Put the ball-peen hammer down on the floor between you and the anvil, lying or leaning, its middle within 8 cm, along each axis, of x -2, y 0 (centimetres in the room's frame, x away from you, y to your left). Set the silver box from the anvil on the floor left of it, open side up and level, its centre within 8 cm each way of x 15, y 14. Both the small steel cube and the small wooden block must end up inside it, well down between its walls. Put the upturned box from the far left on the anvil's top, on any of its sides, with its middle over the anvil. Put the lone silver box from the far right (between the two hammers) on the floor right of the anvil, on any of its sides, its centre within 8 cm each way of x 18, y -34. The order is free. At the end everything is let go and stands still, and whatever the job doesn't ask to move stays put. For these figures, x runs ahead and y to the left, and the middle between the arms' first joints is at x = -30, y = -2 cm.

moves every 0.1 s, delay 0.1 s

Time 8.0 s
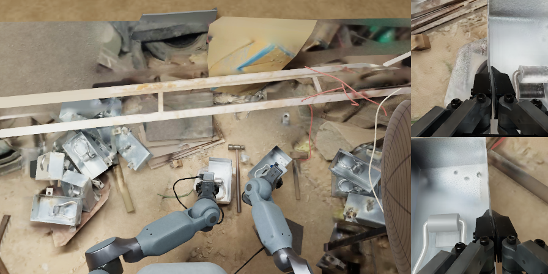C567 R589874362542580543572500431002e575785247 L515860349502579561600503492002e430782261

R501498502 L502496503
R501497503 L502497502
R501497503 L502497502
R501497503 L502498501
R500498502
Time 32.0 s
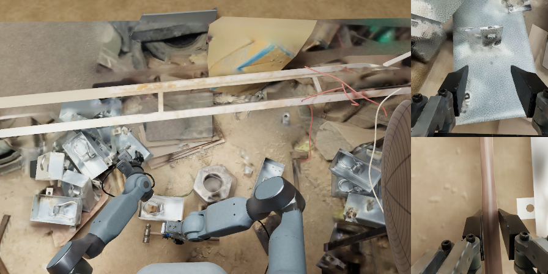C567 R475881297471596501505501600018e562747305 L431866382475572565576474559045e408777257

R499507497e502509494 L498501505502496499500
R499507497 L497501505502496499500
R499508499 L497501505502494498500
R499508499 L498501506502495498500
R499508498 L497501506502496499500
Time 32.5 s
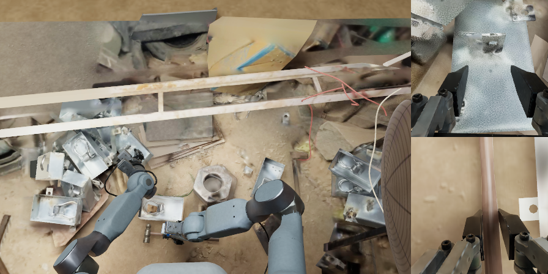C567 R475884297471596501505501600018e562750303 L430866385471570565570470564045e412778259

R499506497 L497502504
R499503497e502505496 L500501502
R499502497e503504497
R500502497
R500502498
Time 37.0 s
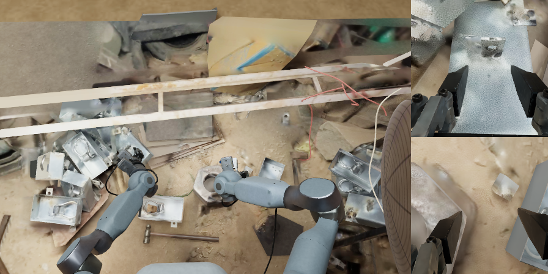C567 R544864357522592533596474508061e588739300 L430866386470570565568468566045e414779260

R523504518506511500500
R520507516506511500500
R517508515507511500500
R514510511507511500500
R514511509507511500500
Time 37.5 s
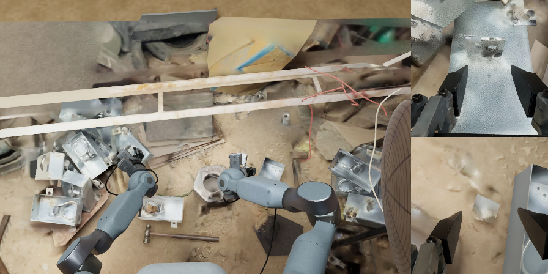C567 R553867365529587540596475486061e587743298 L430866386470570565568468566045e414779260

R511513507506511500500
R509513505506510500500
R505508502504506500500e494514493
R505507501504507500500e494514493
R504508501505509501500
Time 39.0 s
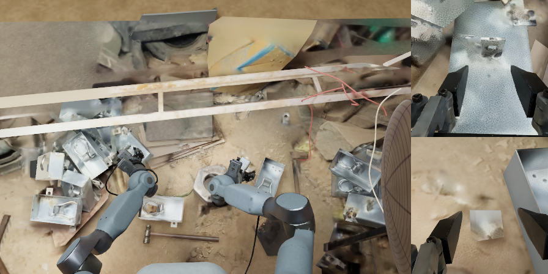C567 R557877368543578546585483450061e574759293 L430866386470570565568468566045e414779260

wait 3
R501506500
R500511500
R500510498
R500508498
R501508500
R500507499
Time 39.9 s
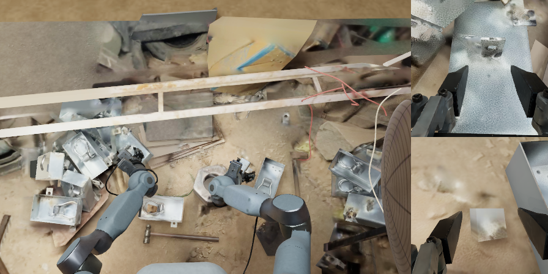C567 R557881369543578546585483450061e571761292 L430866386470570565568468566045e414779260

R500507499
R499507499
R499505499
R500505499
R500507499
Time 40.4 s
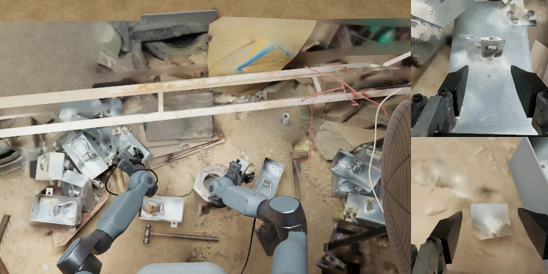C567 R557883369543578546585483450061e569762292 L430866386470570565568468566045e414779260

R500506499
R500502499
Re502503496
Re502503496
R500502498
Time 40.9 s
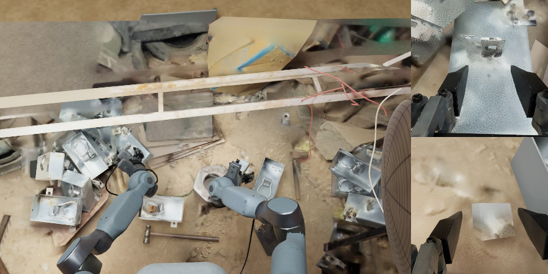C567 R557885369543578546585483450061e568764291 L430866386470570565568468566045e414779260

hold
hold
hold
hold
R500500500500500500460
R500500500500500500460
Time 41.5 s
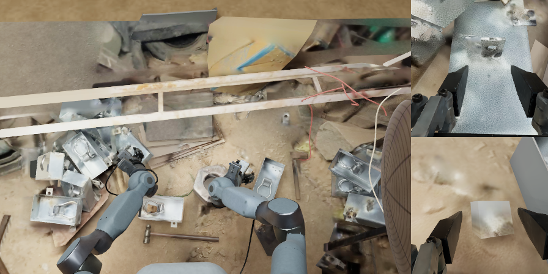C567 R557885368543578546585483450056e568764290 L430866386470570565568468566045e414779260

R500499500500500500466
R500500500500499500479
R500500500500500500479
R501499500500500500479
R501488500
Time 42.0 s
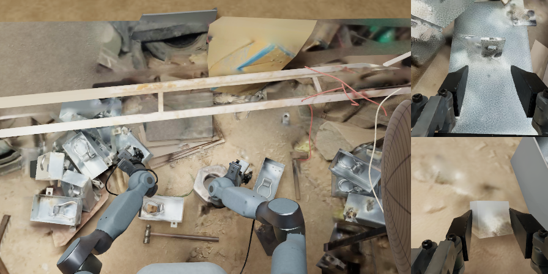C567 R557885368543578546585483450039e570763291 L430866386470570565568468566046e414779260

R500478500
R498471503
R495470503
R496482502
R496493503e504501497
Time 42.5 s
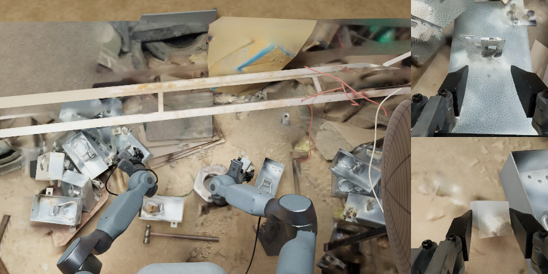C567 R557875368543578545585483450039e576759292 L430866386470570565568468566046e414779260

R499499501e501504496
hold
hold
hold
hold
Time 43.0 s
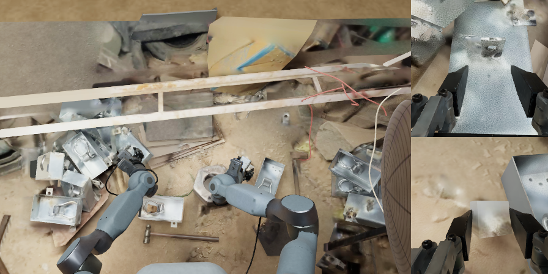C567 R557874368543578546585483450039e578758292 L430866386470570565568468566046e414779260

hold
R500489500500497500490 L500500500500500500540
R499479500499495500490 L500500500500500500540
R496469501499493500490 L500500500500500500540
R491464500499492501490 L500500500500500500526
R489463498499491501490 L500500500500500500514
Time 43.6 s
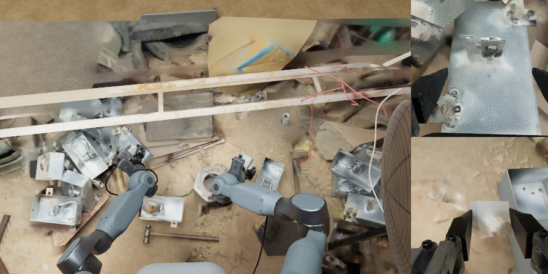C567 R557865368540579547588482456039e585754292 L430866386470570565568468566091e415779260

R482466494499490501490e522486497 L498503504497501502506
R476471490499490501490e516490497 L496505508495502505500
R475477488499492502490 L495504510495501505500
R473483487499491501490 L495506508497500503500
R470488485498488501490 L495507508
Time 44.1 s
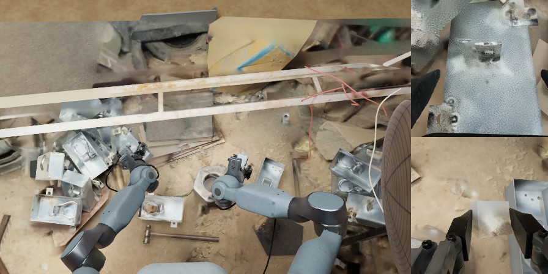C567 R549851364531580551594482471039e594747292 L429868389467571562571475566100e417777265

R466494482498487501490 L495508506
R468497483498488501490 L495508504
R466500482498487501490 L495506501
R466499483498487501490 L496504498
R466499482498487501490 L498504499
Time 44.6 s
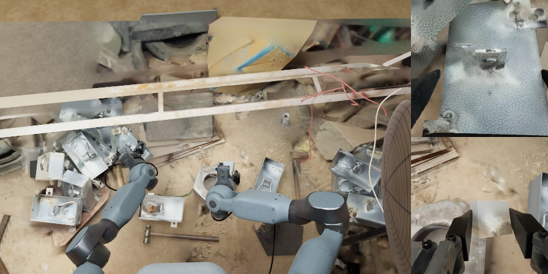C567 R534849355518583553598483492039e594745292 L427872392467571562571476566100e420777268

R466499484499487501490e496506498 L499506500e500497505
R466499483498488501490e495508498 L500507500e501497507
R466501480497488501490 L499506501
R465499481498488501490 L499506500
R466500481498488501490 L500504499501500499500
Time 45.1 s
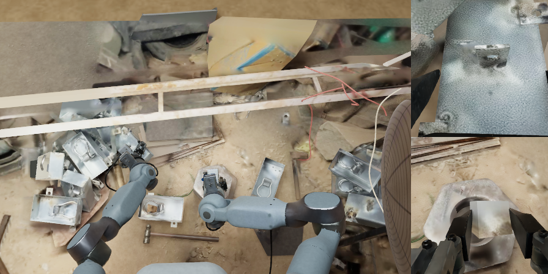C567 R517849347506585553598484515039e592747293 L427874392467571562571476566101e421776270

R466499483498487501490 L500504499502500498500
R467499483498487501490 L499504499502500497500
R467499483499488501490e493506500 L497503499
R467499482499488501490e492508499 L497503499501499498500
R467501480497488501490 L499503500502499498500
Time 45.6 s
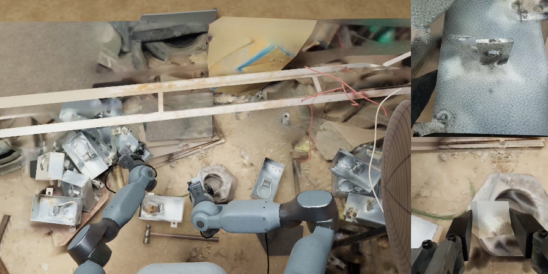C567 R501849339493586550592486536039e588748295 L428875393470571564570472565101e421776269

R467500482498487501490 L499504499502500498500
R469499484499487501490 L501504499502500497500
R471500484498488501490 L500504499502499497500
R473503486498488501490e491504501 L498503499
R475505488499488500490e491505501 L499504499501500499500e497498501
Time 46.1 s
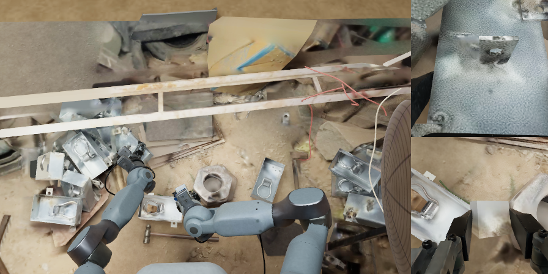C567 R486849331481588544582490556039e583749297 L428875393472569567569466564101e421777268

R479510489498489500490 L500503499e496498502
R479512489498488501490 L497501499
R486515493498488500490 L497500499
R489516495498488500490 L497500499
R492516498499488500490 L497500499
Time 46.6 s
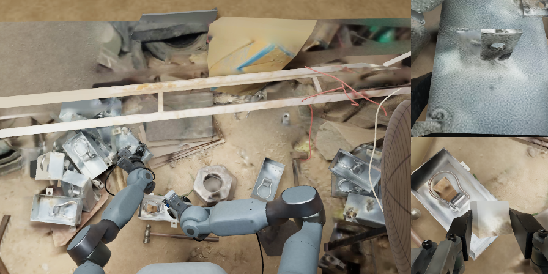C567 R475855325471589534568494573039e579749298 L428876393473569567569465564101e421776269

R495517499499488500490 L498500499
R498517500499489500490 L498500499
R499515502499490500490
R500509502499493500490
R500506503500493500490
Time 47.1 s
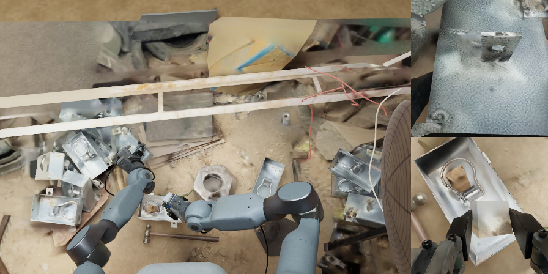C567 R473862324464590525552497586039e577747301 L428876393473569567569465564101e420776269

R499506502499491500490
R500506503499493500490
R501505504500492500490
R500506502499489500490
R501507503499491500490 Le497497504
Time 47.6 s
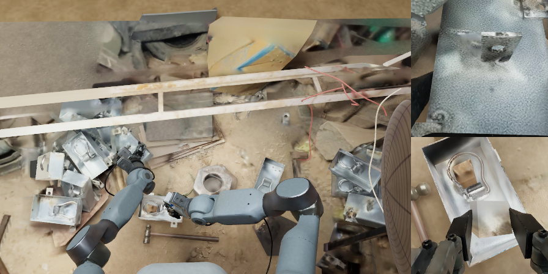C567 R473865324460590517538500593039e575744303 L428876393473569567569465564101e420776269

R501507505500494500490 Le496496504
R501505502500497500490
R500501502
R499500502
hold
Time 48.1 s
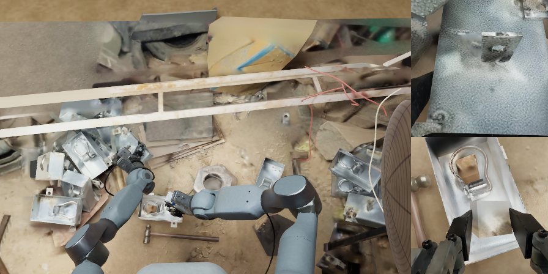C567 R473868324458590513531501595039e574743304 L428876393473569567569465564101e419776269

hold
hold
hold
hold
R500507499 L500500500500500500476
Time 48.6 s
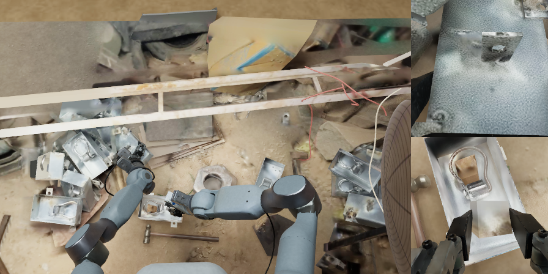C567 R473868325458590513531500595039e573743304 L428876393473569567569465564101e419775270

R499514498 L500500500500500500476
R501519496 L499501499500500500480
R501519497 L499501499500500500480
R502518499 L500501499500499500480
R501516499e499515491
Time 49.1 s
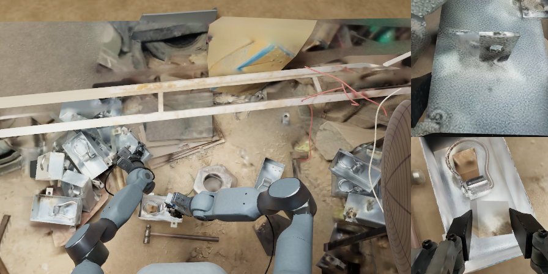C567 R472874325458590513531500595039e571746303 L428876393473569567569465564098e419775269

R501513499e501514491 L503495493
R501510499 L506490487
R501508500 L511485486
R500506499 L516481492
R500504498 L516480497503502499490
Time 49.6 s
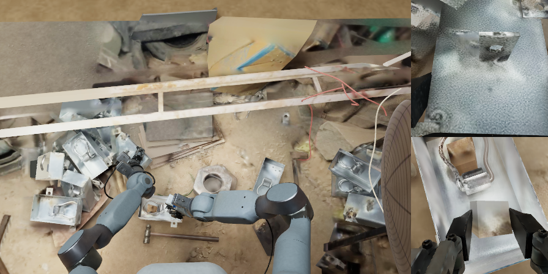C567 R473879325458590513531500595039e570751300 L428875386471570565568467566098e414776265

R500504498 L513482500503502499490
R500503498e503506495 L510487502
R500503498e503507494 L509487503
R501503499 L508487503
R501503500 L507487503
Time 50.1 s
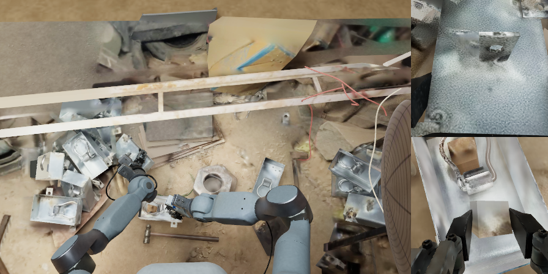C567 R472880324458590513530500595039e570753299 L431871382472570565568466565098e410776261

R501503499 L508487502
R500503499 L508487502
R499503498 L508487503
R500502499 L507489505
R500501498e502504496 L506490507
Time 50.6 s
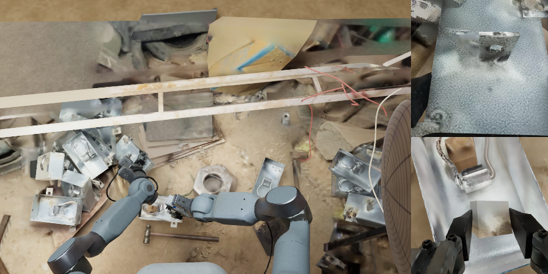C567 R473881325458590513531500595039e570754299 L432869380472570566568466565098e408776259

Re502504496 L505491507
R501501498 L504491507
L504492507
L504492507
L504494506
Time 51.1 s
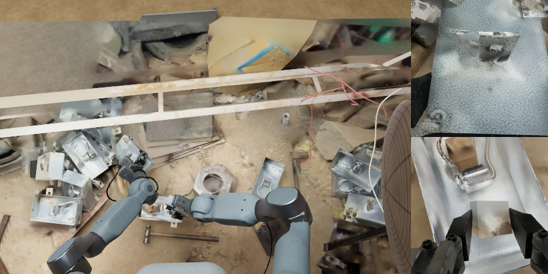C567 R473882325458590513531500595039e570754298 L432868380472570566568466565098e408776259

L503495505
L502497503
L501498502
L501499502
hold
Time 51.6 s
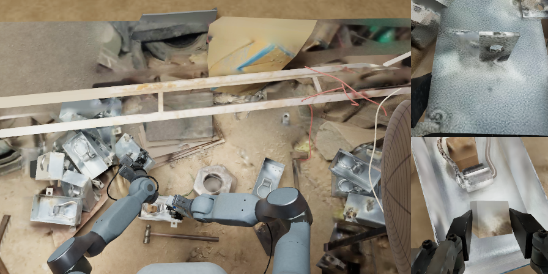C567 R473882324458590513531500595039e570754298 L433867381473569567568465564098e408776259

hold
hold
hold
R500500500500499500514
R500500500500499500509
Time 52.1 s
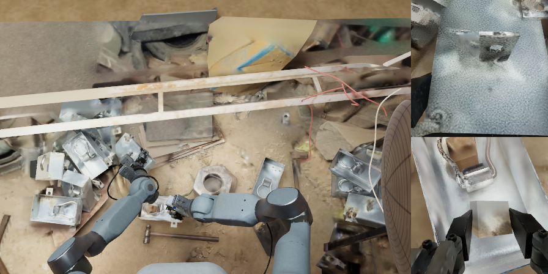C567 R473882324458590513530501595040e570754298 L433866382473569567568465564098e408776259

R500500502500500500506
hold
R500490502501504500500 L500499500
R500479501502508501500
R502470502503513502500e526504488
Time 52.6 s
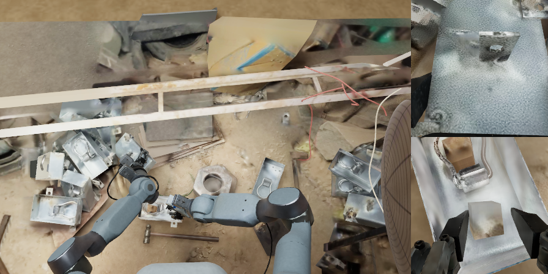C567 R473880325459590516534499594047e572754297 L433866382473569567568465564098e408776259

R505466504504517503500e528507483
R508467504504519504500
R510470506504518504500
R514474511504518504500
R518477514503519504500
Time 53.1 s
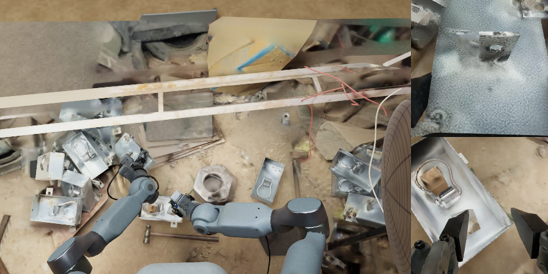C567 R479864330464586537562493578047e584756290 L433866382473569567568465564098e408776259

R520480515503519503500
R521482517504519503500
R522484517504518503500
R524487518504519503500
R524489520504519503500e504513482 L510499497500502501490
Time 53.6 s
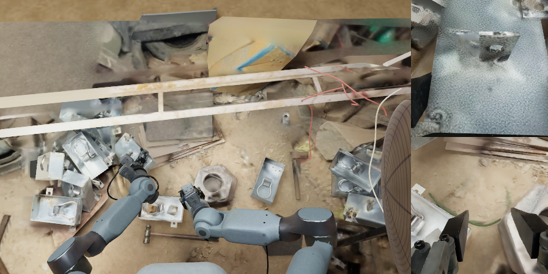C567 R491855339476581554586491551047e590760283 L433866382473569567568465564098e408776259

R524491519504519503500e502514483 L519497494499504502490
R527495521504519503500 L531497490499507502490
R527499521504518502500 L537496488499510503490
R528501522503512501500 L538497487498511503490
R527501521501507501500 L537496487498510503490
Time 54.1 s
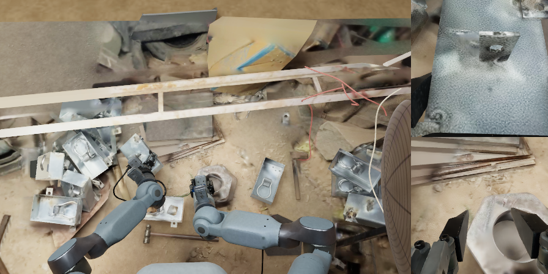C567 R504851349492575566598492521047e590764277 L444864378477568569576469557098e408776259

R531500524501504500500 L536496488499510503490e504505494
R529498526501503500500e513495495 L538497488499510503490e506506494
R529499526e512496494 L538499486499509503490
R529500524501503500500 L539497487499510503490
R530500523501503500500 L540498486498510503490
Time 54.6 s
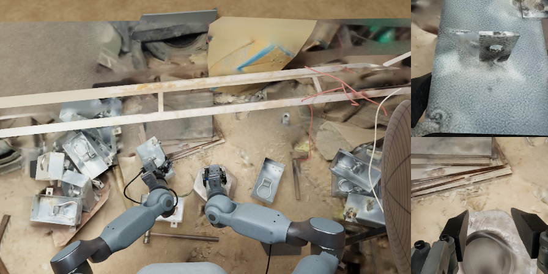C567 R518851361496574567599492514047e595762276 L461862371484568572587475543098e409777257

R529499524 L539498487498510503490
R530498526501503500500 L540497489499511503490
R530498525501503500500 L539497489499510503490
R527499523500503500500 L539498488499510503490e511506498
R528499523500503500500 L539497488499510503490e511506498
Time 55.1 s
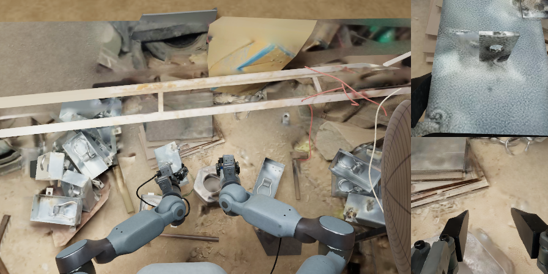C567 R531851372498573568599493510047e600758276 L478861364492568573594482528098e411778259

R525498522501502500500e504499497 L538499487499510503490
R526499520501503500500e503500496 L537498487499510503490
R524501517500503500500 L536497488499510503490
R522501516500503500500 L535497489499510503490
R520499517 L533498490499510504490
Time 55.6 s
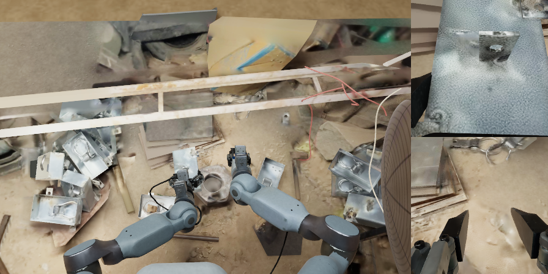C567 R543850381501573568600493506047e602757275 L495860358500569572599488511098e416779260

R519499516501502500500 L532498490499510504490
R519499514501503500500 L530498491499510503490
R517499513501503500500 L528498491499510503490
R514499512 L526499492499510503490
R513499511500503500500 L526499492499510503490
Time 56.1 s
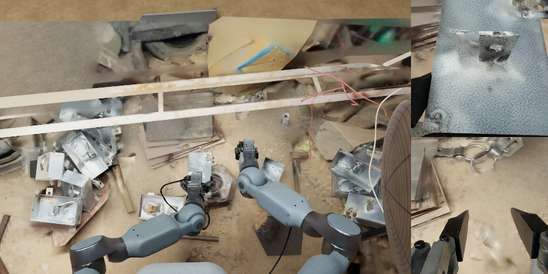C567 R551850388503572569600493503047e602756276 L507859352507571570600495494098e419779263

R511499509500503500500 L524500492499510504490
R508499508501502501500 L523501493499510504490
R506500506501502501500e498505498 L520503494499510503490
R506500505 L516504495499510503490e503499503
R503502502500502500500 L509504496499506502490
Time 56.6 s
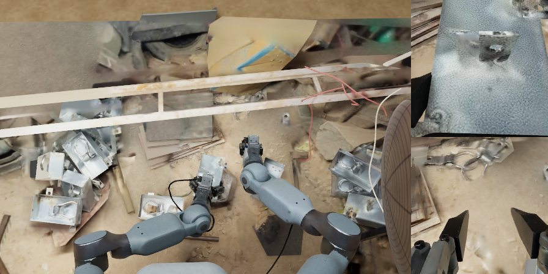C567 R556849392505571570600494499047e601756277 L516860348515572568597501477098e421778266

R504502502 L508504496499503501490
R504502502 L508505496
R504501502 L508504496500502501490
R503500502 L506505497
L506507497
